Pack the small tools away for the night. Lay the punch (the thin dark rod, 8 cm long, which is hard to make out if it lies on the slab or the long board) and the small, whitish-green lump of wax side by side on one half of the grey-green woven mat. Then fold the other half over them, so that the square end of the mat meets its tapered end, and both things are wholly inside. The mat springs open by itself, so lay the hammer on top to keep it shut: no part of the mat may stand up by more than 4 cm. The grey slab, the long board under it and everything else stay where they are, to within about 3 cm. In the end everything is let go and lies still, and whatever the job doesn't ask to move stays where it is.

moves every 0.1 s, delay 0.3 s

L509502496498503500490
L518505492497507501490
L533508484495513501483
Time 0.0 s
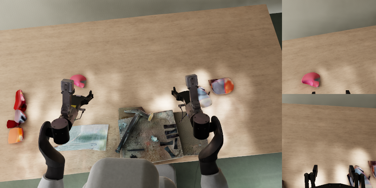C568 R547768360488558581599498516071e572761236 L434769358511558581599500486070e412761233

L544512477492516502488
L547513473491518503483
L546512471492519503488e474489513
L542512468493518504483e463481518
L538513466493518506488
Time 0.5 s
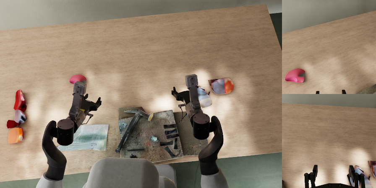C568 R547768360488558581599498516071e572761236 L449774350525566571595500468050e408759234

L536513464493519507493
L534513462493519507500e472477530
L530513460494518507500
L529513458495518507500
L527513455495519507500
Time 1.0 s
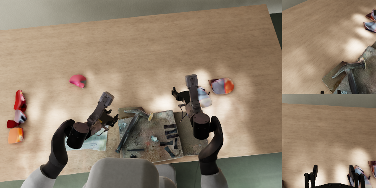C568 R547768360488558581599498516071e572761236 L472782330540578547577499436031e392750245

L524513453495519508500e490478536
L520513452496518509500e494479537
L518512453497519508500
L513509463497515506500
L510506473498510504500e505491523
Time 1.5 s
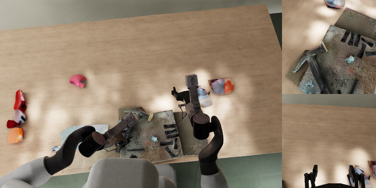C568 R547768360488558581599498516071e572761236 L486789307541588525553500415031e386741260

L505502488500505502500
L502500496
hold
hold
hold
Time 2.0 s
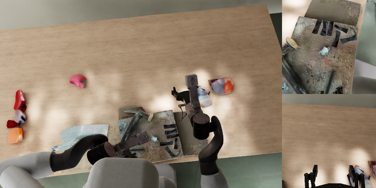C568 R547768360488558581599498516071e572761236 L490792295539591516539500408031e387737270

hold
L504506501
L507513502
L509521503
L510525504e508494519
L508522503e507491521
L504517505
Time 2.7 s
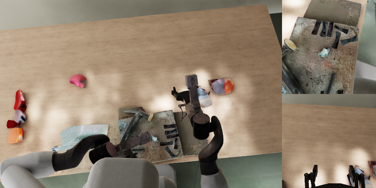C568 R547768360488558581599498516071e572761236 L492797296539590517539500408031e388737272

L503511503
L502507501
L500506501500501501490e502491512
L498506500499501501490e501488514
L496506501500500502484
